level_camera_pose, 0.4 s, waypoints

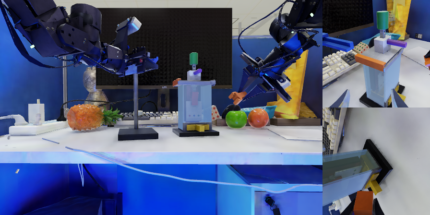R 228 -22 523, -43 65 63, 44 76 -48, 16. L -32 -101 515, 73 6 68, 68 0 -74, 41. Camera 99, 0 2 100, 100 1 0
R557495381457565563544576452016 L492475379573506568568500426041

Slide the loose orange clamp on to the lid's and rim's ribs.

R553484387465529589510596473000 L492475379573506568568500426042
